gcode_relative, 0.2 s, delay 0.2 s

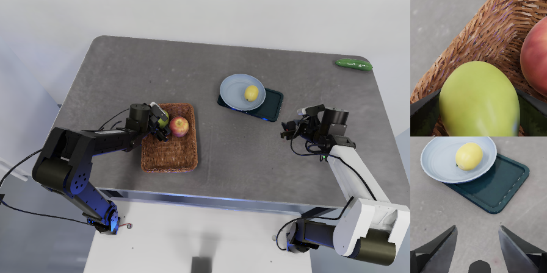R 373 -272 136, 68 36 -64, 39 -92 -10, 41. L 398 205 49, 72 -21 -66, -56 -73 -38, 69. Camera -91 1 848, 47 2 -88, 9 -100 2

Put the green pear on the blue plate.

T1 G91 G1 X0.0 Y0.0 Z0.0 A0.0 B0.0 C0.0 S41.5
T2 G91 G1 X0.3 Y-0.1 Z34.0 A0.0 B0.2 C0.0 S28.8
